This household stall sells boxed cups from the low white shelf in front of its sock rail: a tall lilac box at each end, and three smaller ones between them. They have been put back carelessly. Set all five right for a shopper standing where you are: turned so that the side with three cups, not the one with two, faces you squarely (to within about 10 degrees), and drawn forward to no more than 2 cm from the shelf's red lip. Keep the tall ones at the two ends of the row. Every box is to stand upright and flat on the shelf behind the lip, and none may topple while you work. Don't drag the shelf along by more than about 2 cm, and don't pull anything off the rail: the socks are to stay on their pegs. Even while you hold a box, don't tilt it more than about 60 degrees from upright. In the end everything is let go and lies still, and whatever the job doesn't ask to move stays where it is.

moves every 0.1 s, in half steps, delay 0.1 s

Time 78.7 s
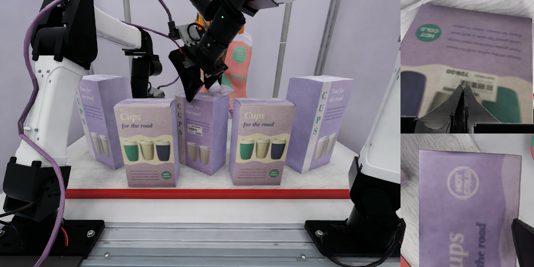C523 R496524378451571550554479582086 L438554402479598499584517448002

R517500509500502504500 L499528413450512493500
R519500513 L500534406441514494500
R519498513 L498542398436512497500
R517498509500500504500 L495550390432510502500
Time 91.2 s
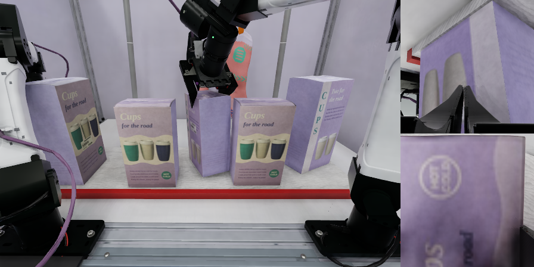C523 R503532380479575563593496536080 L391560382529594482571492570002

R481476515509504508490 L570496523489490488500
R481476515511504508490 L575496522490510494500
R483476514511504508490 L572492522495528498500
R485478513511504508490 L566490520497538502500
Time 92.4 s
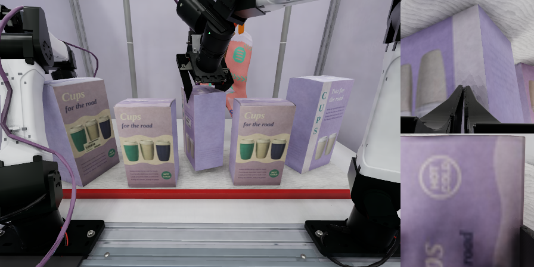C523 R500529382477571567594499534080 L404559393524595481579492560002

R503504498 L509444532526520513500
R503504498 L515432535532524516500
R503504496 L525420541541530523500
R503504498 L527410549549532525500
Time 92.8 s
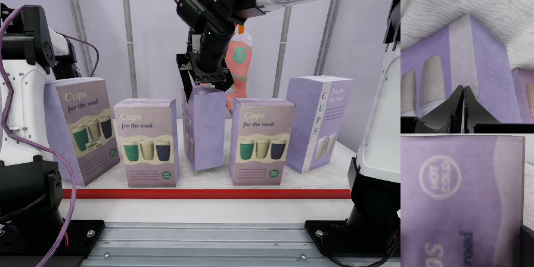C523 R500529382477571567594499534080 L406554396519598489584490554002

R503504498 L527412549552532528500
R503504496 L527418549552532528500
R501504497 L527428549550534527500
R501504497 L533440546545534527500
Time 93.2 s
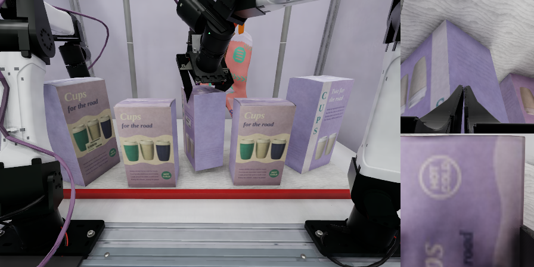C523 R500529382477571567594499534080 L411542403509599510592488538002

R503504498 L537452541542536529500
R501504497 L540460542540536530500
R501504497 L542462543542536529500
L543462547544536530500
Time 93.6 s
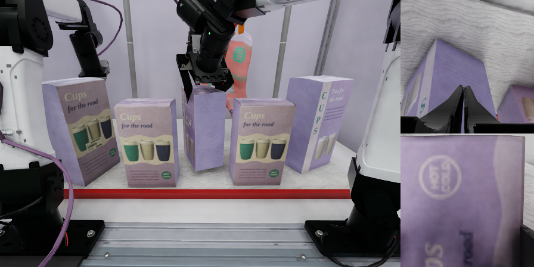C523 R500529382477571566594498534080 L419537407501597526598493520002

L545466551544536530500
L548466553547536531500
L552470556547536531500
L555470556549536530500
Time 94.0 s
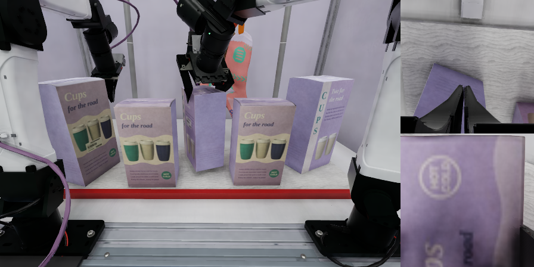C523 R500529382478571566594498534080 L428536410497591541600503501002

L557470557549536530500
L562470557551534529500
L565470555553534530500
L568468551555532529500
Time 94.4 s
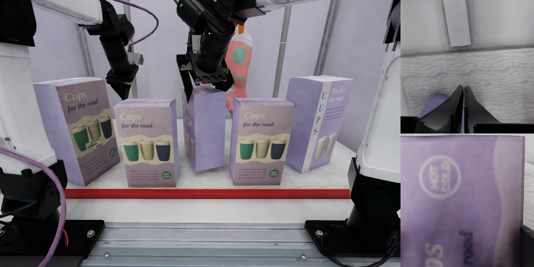C523 R500529382478571566594498534080 L438537414496583556597516483002

L569464549557530528500
L570458548559528527500
L570454543562524525500
L572450538564522524500
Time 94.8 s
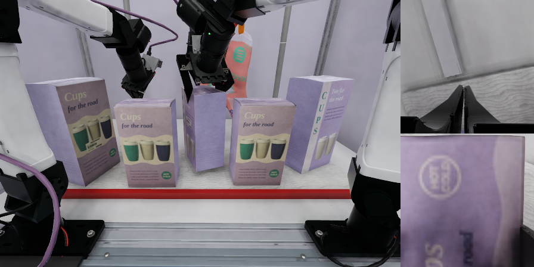C523 R500529382478571566594498534080 L450539416498571570590531471002

L565440525569516521500
L558428518573510519500
L537404500573494507500
L519382485572482498500
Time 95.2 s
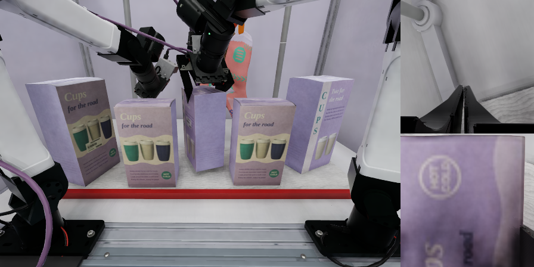C523 R500529382478571566594498534080 L460539414500553585582548469002

L494372469558470485500
L474376455545462477500
L466396455530462476500
L460422442518462474500
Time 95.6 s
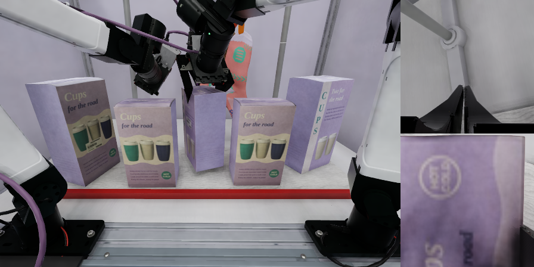C523 R500529382478571566594498534080 L459524408494533594587548489002

L460438433507464475500
L460440424501464474500
L469442444503472477500
L465444442504474479500
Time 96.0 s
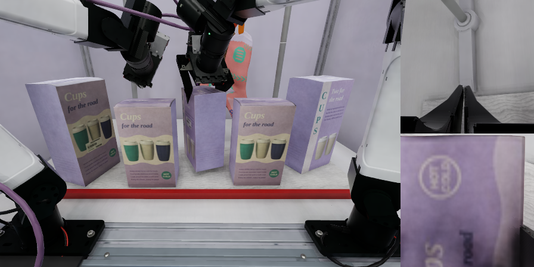C523 R500529382477571566594498534080 L454518399485535592592540500002

L461452435502474483500
L456452422500474484500
L466452439504478486500
L456452438505478488500
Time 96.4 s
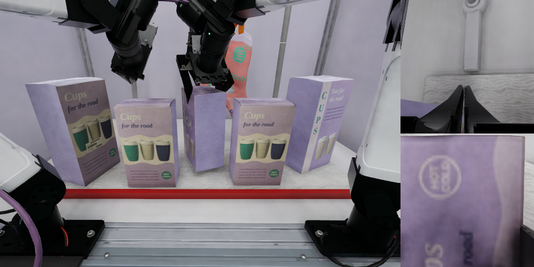C523 R500529382477571566594498534080 L450514389480539590594534506002

L448458435502478492500
L444454426502478492500
L454456443505482493500
L447456443506482494500
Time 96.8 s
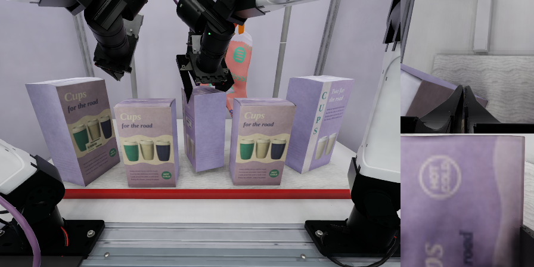C523 R500529382477571566594498534080 L444511380476541588594531511002

L440460442505482497500
L437456437506482499500
L446456448508484498500
L445458455510486501500
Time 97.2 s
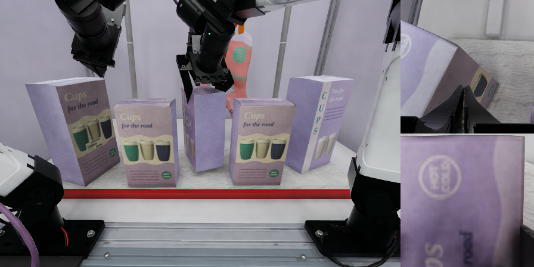C523 R500529382477571566594498534080 L438508371474543586595529514002

L446464466511486503500
L451464470509488504500
L457462476513490502500
L464462481513490502500
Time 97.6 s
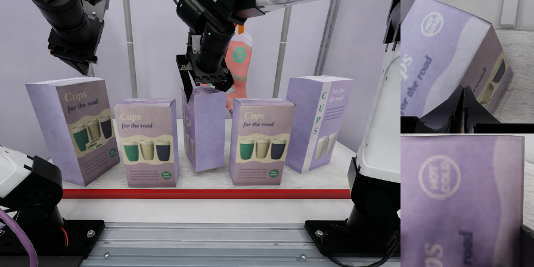C523 R500529382477571566594498534080 L432507366470544585594530517002

L471466484513492502500
L474464490513492502500
L475464491513492502500
L475464493513492502500
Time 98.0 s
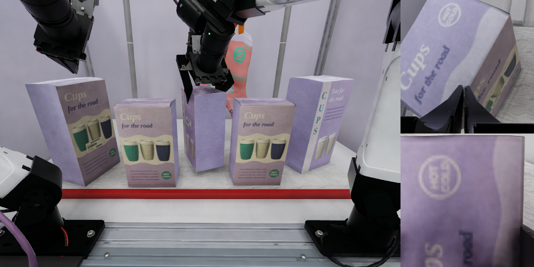C523 R500529382477571566594498534080 L429506363469544584593531518002

L476464490512494500500
L481466495513494499500
L486468499513496499500
L489470504514496501500
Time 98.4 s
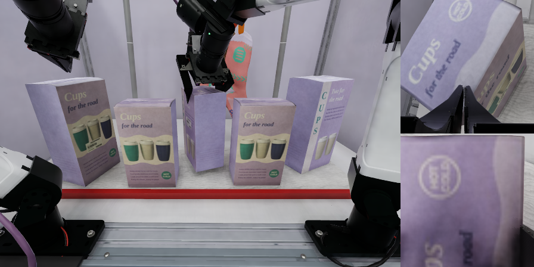C523 R500529382477572566594498534080 L427505361468544584593530519002

L491470505513496502500
L492470507513496502500
L492470507513496502500
L495474507511496503500
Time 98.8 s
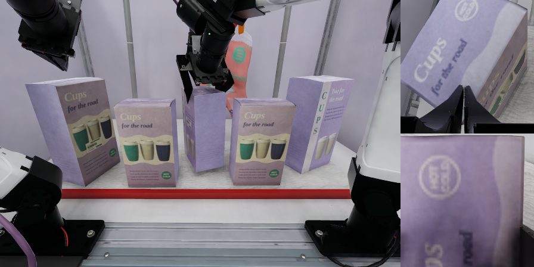C523 R500530382477572566594498534080 L426503361469542585594529520002

L497482506508496502500
L500490504
hold
hold
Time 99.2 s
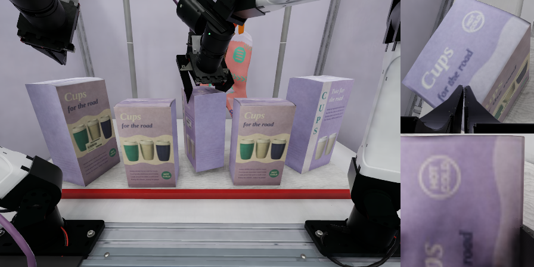C523 R500530382477572566594498534080 L425501362466538586593529523002

hold
hold
hold
R500510500 L514504520513506502500
R500522500 L526506543528512505500
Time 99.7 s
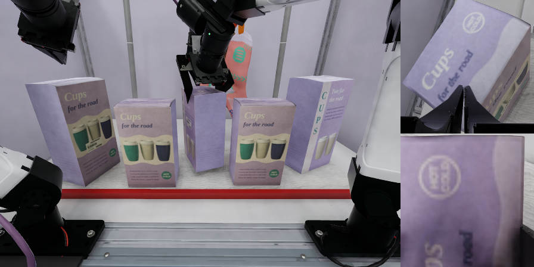C523 R500530382478572566594498534080 L426501362467538586593529523002

R500524500 L538506555540516510500
R497518502 L543500556546516513500
R495508503 L552486544553516512500
R498508501 L560486528552518510500
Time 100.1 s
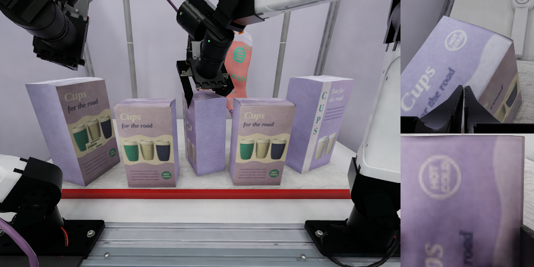C523 R500533382478572566594498534080 L429504368472519594593528522002

R502508499501500502514 L573506503541526504500
R503508498500500500506 L576522480535532496500
R503508498500500500505 L559520474525528491500
R504506495 L534538479511518487500
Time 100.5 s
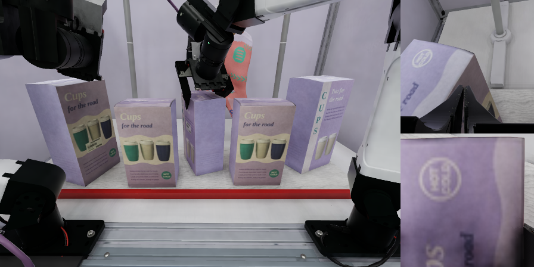C523 R499533382477570567594499534086 L440507366488501599595528511002

R506508494 L510558485497508483500
R504506495 L502564492493504488500
R504500495 L495586496484502495500
R504492495 L485592497478500498500
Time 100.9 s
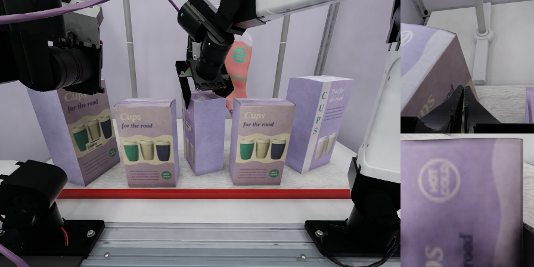C523 R499533382477570568594499533086 L440514364488503599597520511002

R503484494 L477600497473498501500
R504468495 L475614491463496503500
R503452494 L474620487457494501500
R501446497 L482608485459494500500
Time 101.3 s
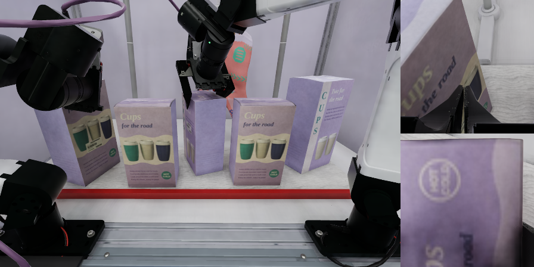C523 R500532382477570567594499533086 L436524364485511598597523512002

R501442497 L482606480455488498500
R504448495497498495500 L484604475453484494500
R504452495495498491500 L485604477450476493500
R506460494494498490500 L489598476450472493500
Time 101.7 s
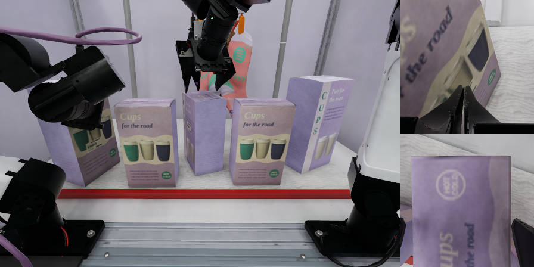C523 R499518383474567570594503533086 L433539362476531592595527516002

R509470492490500487500 L486572478463480491500
R513478490488500484500 L484546479476488490500
R540486489489500485500 L479526480487496489500
R569496489491500489500 L473518481491498492500
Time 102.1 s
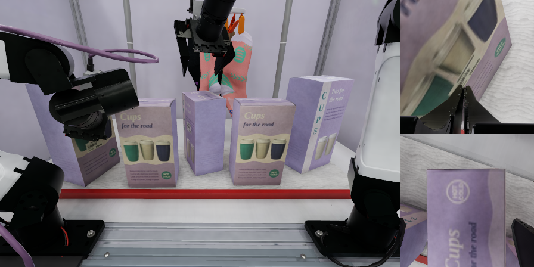C523 R498509384473566570594503533086 L431545361469542585594527521002

R595502485492500491500 L469522481493490499500
R609488487494500494500 L469528481493482508500
R602472486 L470532483493474513500
R595476485496496497486 L468528484500470512500
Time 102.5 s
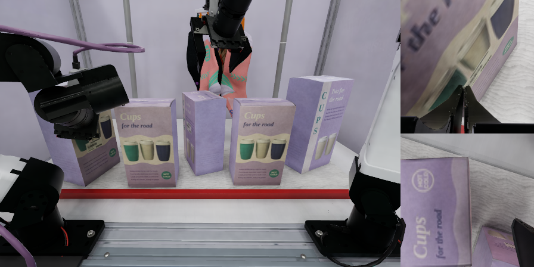C523 R510508384475567570595503530086 L428546359466543584594524526002

R592490485493494495486 L466518485507468508500
R592502485490494494490 L464508486512466505500
R564508483490492494500 L469504490511474503500
R563510481493490495481 L460500490509478504500
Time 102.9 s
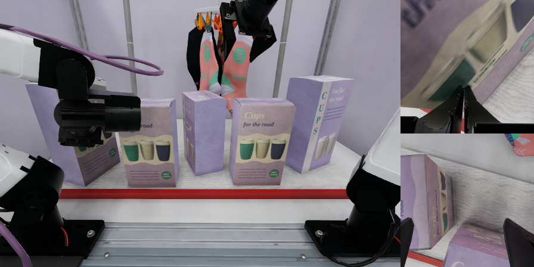C523 R527501385475564573596506527072 L425550358451540577587527541002

R564512480494490497481 L452498488509480504500
R580512483495492498487 L446498485508480507500
R562506488495492498500 L448500486504482511500
R556504485499490503479 L444502486501494513500
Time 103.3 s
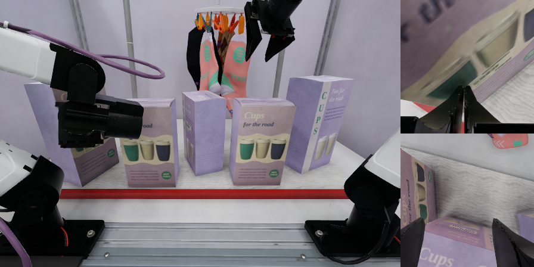C523 R540501383476563574596507525054 L423549358446538575584520550002

R556510485499488503479 L439504486498504513500
R569520484500488504485 L434504484496512509500
R551510489500490504500 L447504488493512513500
R544506489506486506480 L457508492489514522500
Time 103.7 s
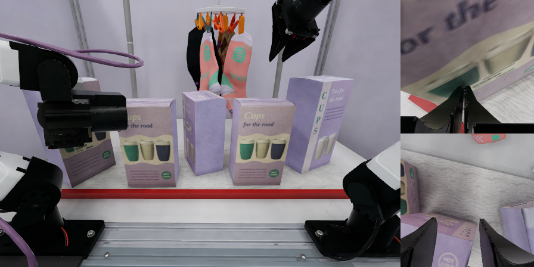C523 R551502382476562575597509524033 L418548357449539577585510551002

R541508491508484507480 L463512496484514529500
R560518492508486509486 L462516498485514527500
R543512494507488508500 L469514499488510520500
R536502494509482508492 L487518501486512520500
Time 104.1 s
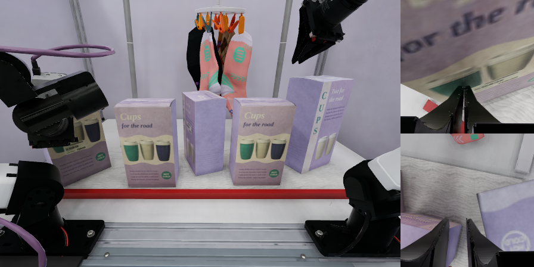C523 R565503380477556579597511520013 L410546355450536579586510550002

R534504495511480508492 L502522503481514520500
R558508493512484509495 L508526502484512516500
R540508494508484507500 L508526502487508510500
R530500492510478510500 L517526493490506506500
